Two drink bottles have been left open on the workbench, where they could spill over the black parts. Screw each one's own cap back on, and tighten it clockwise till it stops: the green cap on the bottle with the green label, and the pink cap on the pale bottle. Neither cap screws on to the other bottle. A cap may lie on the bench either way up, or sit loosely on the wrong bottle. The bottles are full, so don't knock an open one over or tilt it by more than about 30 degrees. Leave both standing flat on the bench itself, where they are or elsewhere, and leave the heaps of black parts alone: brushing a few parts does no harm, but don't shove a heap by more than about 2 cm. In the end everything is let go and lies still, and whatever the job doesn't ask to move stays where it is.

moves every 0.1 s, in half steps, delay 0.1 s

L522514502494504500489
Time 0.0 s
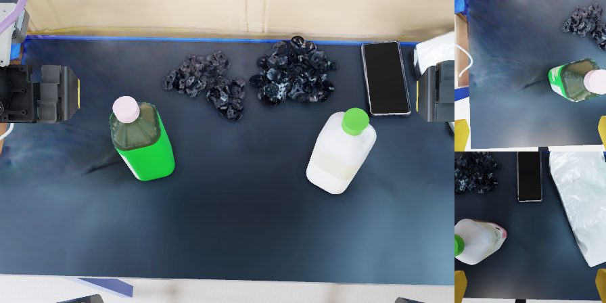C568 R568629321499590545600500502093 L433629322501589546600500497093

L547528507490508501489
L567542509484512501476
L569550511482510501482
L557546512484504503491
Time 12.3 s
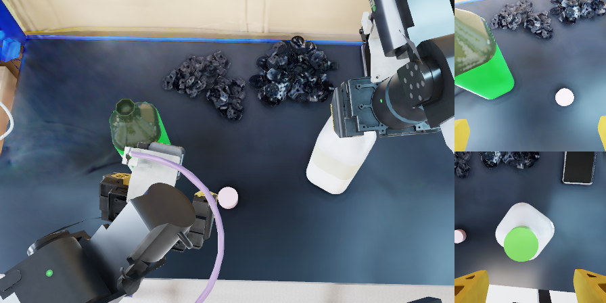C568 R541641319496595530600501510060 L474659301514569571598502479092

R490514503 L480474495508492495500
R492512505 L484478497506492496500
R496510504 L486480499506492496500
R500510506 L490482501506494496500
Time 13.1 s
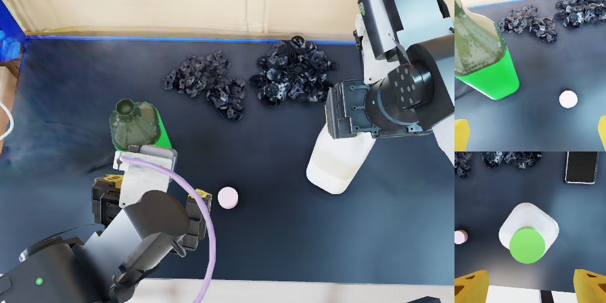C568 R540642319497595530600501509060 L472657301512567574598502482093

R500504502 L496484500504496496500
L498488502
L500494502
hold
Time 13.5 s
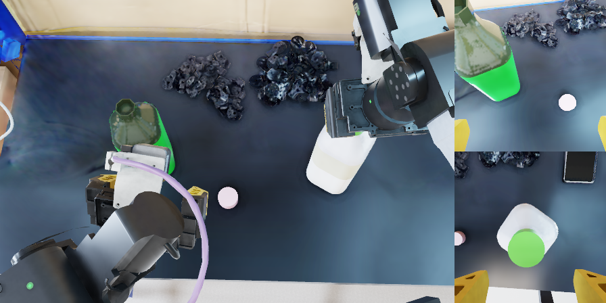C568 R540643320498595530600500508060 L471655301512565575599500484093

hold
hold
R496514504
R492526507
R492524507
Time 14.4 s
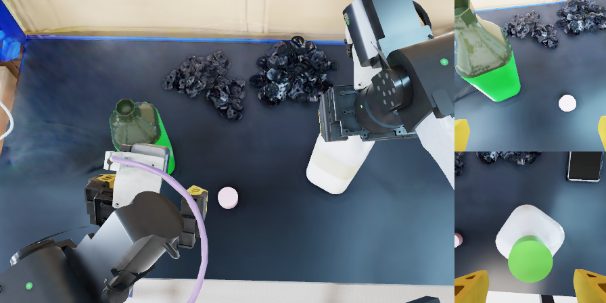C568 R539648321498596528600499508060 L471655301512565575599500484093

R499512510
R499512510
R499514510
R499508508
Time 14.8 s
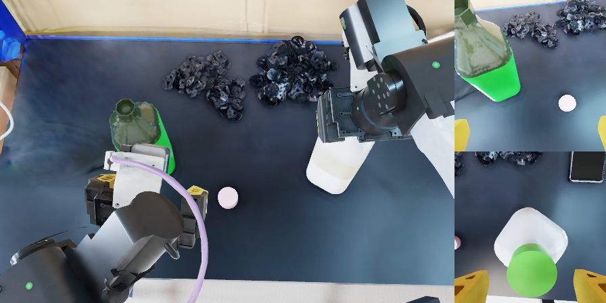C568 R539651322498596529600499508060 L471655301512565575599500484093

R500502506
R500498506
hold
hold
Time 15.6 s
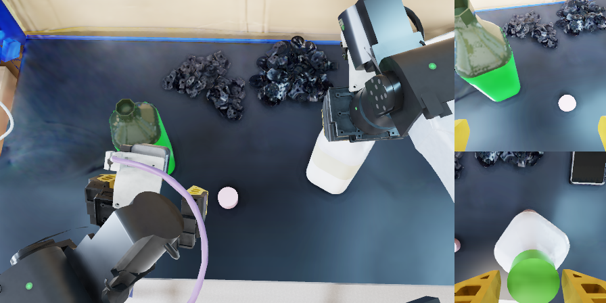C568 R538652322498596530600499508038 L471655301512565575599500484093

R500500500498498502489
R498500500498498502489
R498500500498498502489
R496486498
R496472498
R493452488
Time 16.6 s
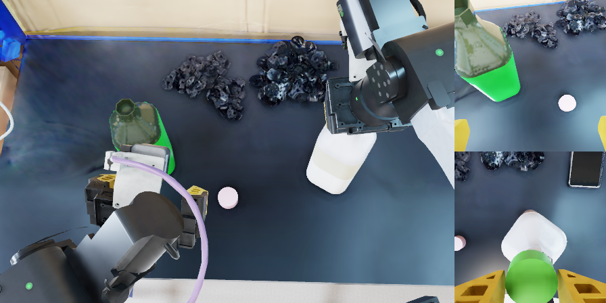C568 R534646320497596529599500512034 L471655301512565575599500484093

R477524421498496500490
R479542433500500500490
R474558442502498498490
R471562464506500502490
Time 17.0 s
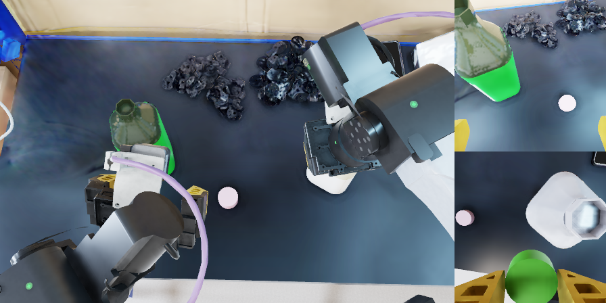C568 R529653308496597524598499519034 L471655301512565575599500484093

R471562482510500503490
R471564490512500503490
R478536500514502505490
R478536502514500505490
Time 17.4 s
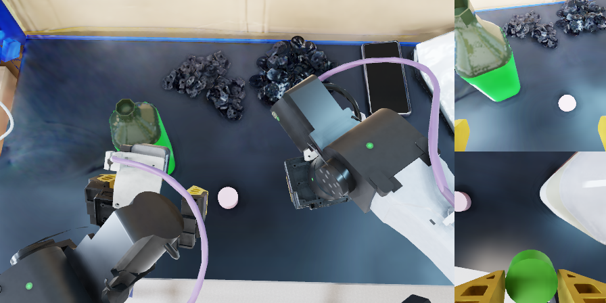C568 R526665303497598522598498522034 L471655301512565575599500484093

R476544502515500507490
R474564494512496505490
R482544495512498503490
R480540501512498505490
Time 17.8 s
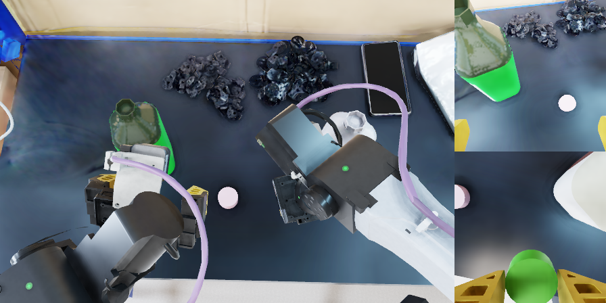C568 R522676300496597522597499525034 L471655301512565575599500484093

R476548504514498505490
R476570496510496503490
R484552499508498503490
R484546505510500503490
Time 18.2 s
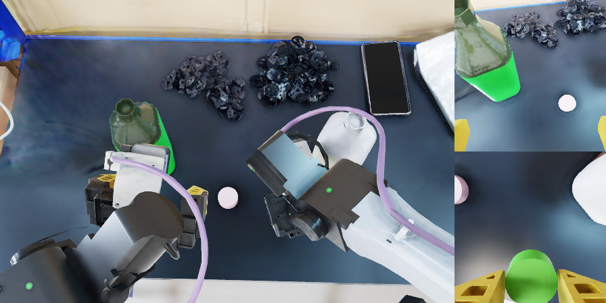C568 R520685299494597524596499528034 L471655301512565575599500484093

R483542509512500505490
R484548503510498503490
R488546503508500501490
R490528507508500503490
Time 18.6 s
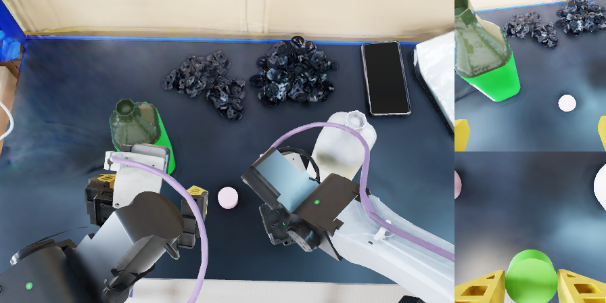C568 R518693298493597525595499530034 L471655301512565575599500484093

R493522509508502503490
R494518506508502501490
R498520504506502500490
R500520502
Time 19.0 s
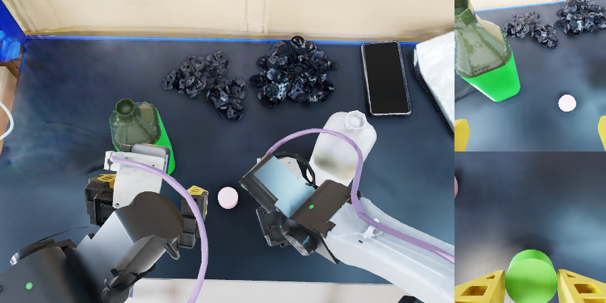C568 R517697299491596526595500531034 L471655301512565575599500484093

R500520502
R502520500
R502518500
R502512500
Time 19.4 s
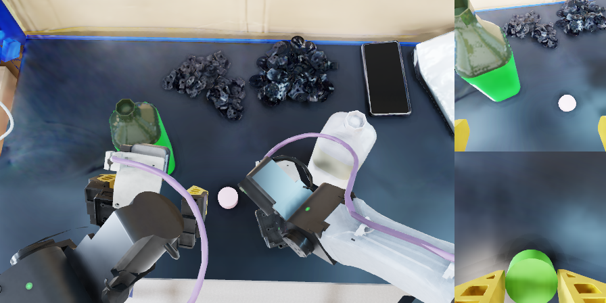C568 R516700299491596526595500531034 L471655301512565575599500484093

R502506502
hold
R504502500
R506502498
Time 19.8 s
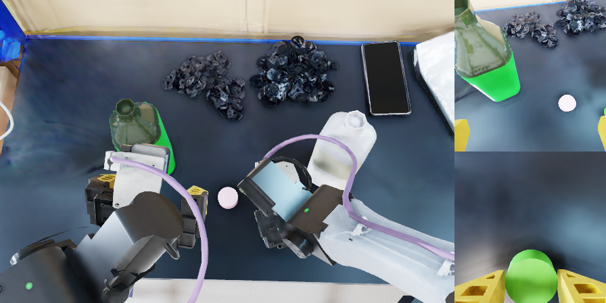C568 R516701299491596527595501531034 L471655301512565575599500484093

R506502498
R506502498
hold
hold
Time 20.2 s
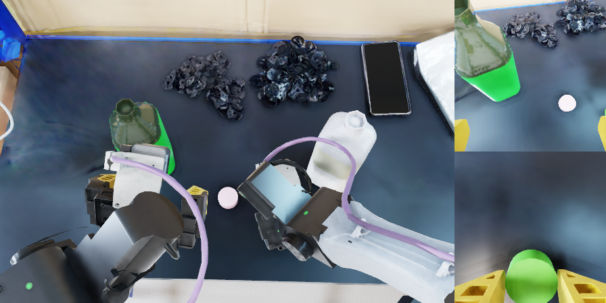C568 R517701299492596527595499530034 L471655301512565575599500484093

hold
hold
hold
R498498500500498502525
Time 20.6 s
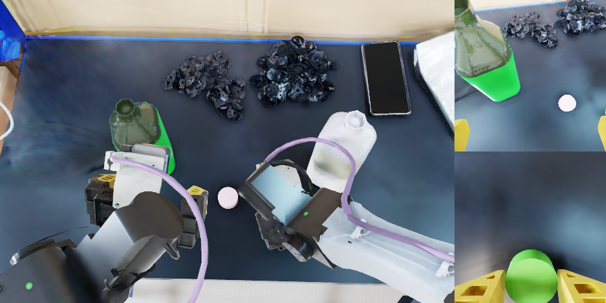C568 R517701299493596528595499530034 L471655301512565575599500484093

R498498500500498502525
R498498500500498502516
hold
hold
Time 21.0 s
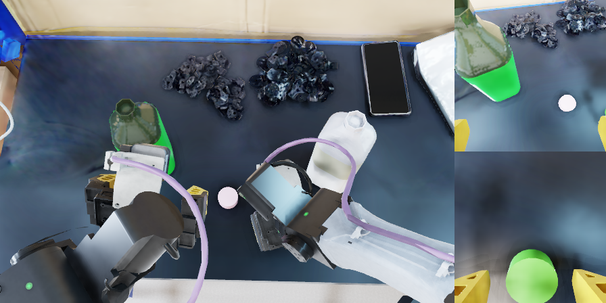C568 R517701299492596528595499530058 L471655301512565575599500484093

hold
R496478496498496500500 L479500510
R491458493496496498500 L459498521
R470452502486488495500 L438500530496502500500
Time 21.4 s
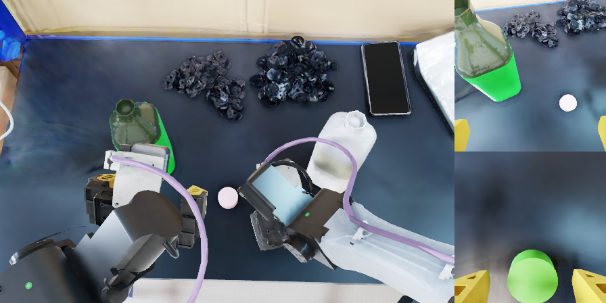C568 R517700299492596528595499530058 L467654302510565576599501487093

R445452514479482489500 L436504533496508500500
R447470514477482490500 L464510525496518500500
R450494507471478484500 L473514522496526500500
R460506499467476482500 L477516522498530500500
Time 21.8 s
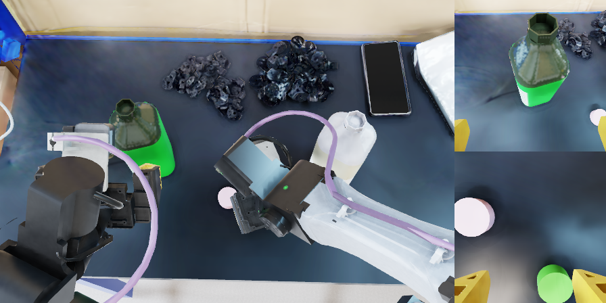C568 R508692304491597524593499536058 L454653307505565576600500494093

R456506503467476482500 L470514524500526498500
R466504498473480488500 L491514519500526498500
R474504496475482490500 L503516518500528498500
R479506491475484490500 L505518518500526496500
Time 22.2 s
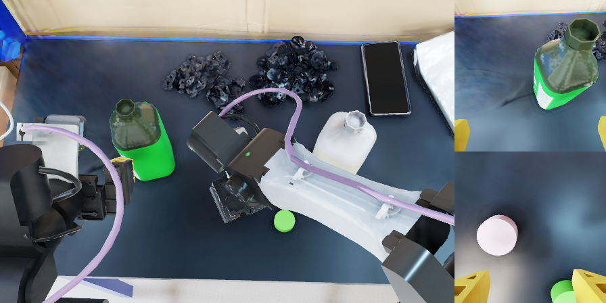C568 R501693308495599515590498543058 L446652309504565576600502493093

R478508496477484490500 L493518519500520496500
R480508495479486489500 L493516517502516496500
R485508493479488489500 L501514516502518496500
R485506491479488491500 L503514514502516496500
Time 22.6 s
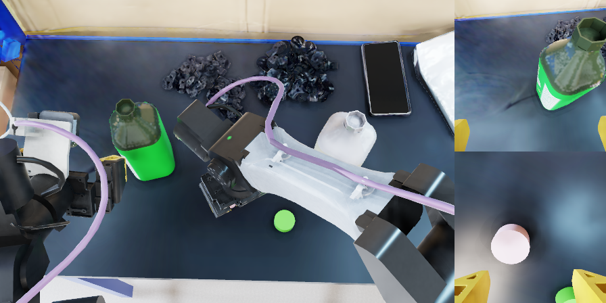C568 R497693310497599510588498548058 L443653311507565576599502490093

R487508491481490491500 L501514514500514494500
R487508491481490491500 L497514514500512494500
R489508491481490491500 L497512514502512494500
R493508488483492493500 L503508512502512496500
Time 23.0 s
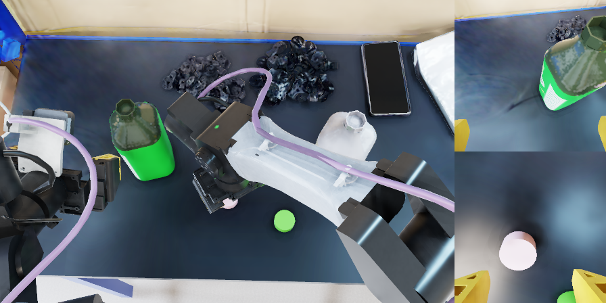C568 R494693311498600506586498551058 L440654312508566575599501488093

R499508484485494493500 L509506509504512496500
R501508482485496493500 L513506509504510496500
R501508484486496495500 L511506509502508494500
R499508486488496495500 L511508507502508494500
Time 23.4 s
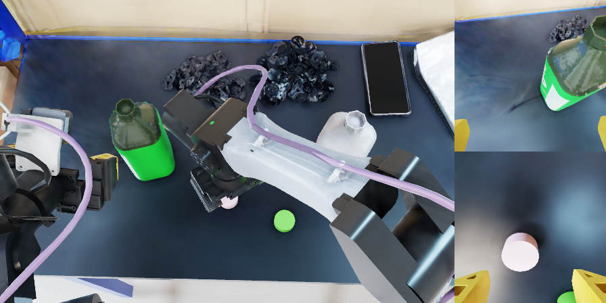C568 R494692311499600505586498552058 L440654312509565575599502487093

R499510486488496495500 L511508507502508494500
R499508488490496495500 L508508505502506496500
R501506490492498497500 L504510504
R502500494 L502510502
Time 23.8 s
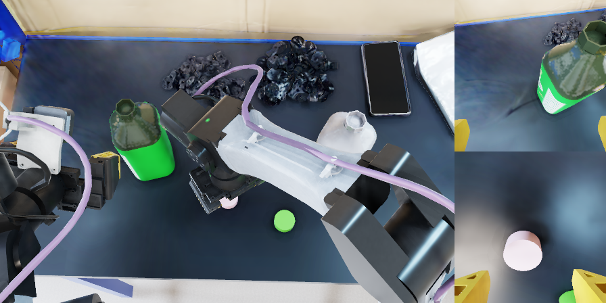C568 R494694310501600500585499553058 L441654313512564576599500484093

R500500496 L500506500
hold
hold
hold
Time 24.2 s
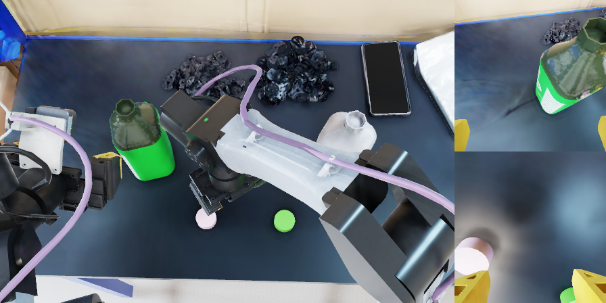C568 R494694309501600499585500553058 L441655313513564575599500483093

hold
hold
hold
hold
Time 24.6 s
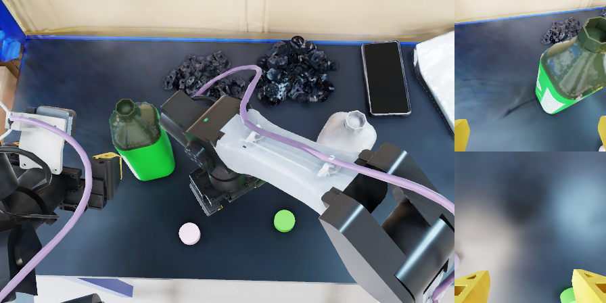C568 R494694309501600499585500553058 L441655313513564575599500483093

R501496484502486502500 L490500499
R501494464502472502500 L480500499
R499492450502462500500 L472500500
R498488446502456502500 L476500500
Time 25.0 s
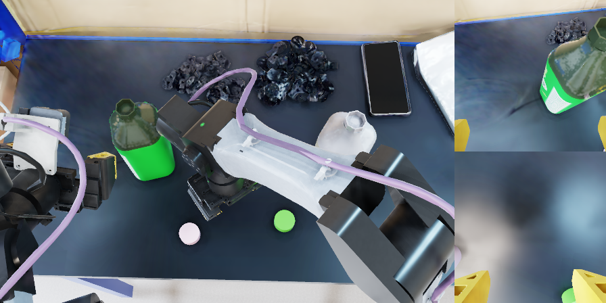C568 R493694306502600498580499559058 L438655313511564576599500486093

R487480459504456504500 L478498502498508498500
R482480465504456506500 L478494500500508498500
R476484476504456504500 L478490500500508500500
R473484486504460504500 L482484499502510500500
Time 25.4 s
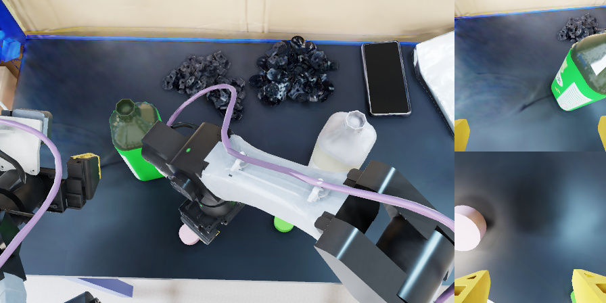C568 R490694299503600498565500576058 L432657313510565575599500487093

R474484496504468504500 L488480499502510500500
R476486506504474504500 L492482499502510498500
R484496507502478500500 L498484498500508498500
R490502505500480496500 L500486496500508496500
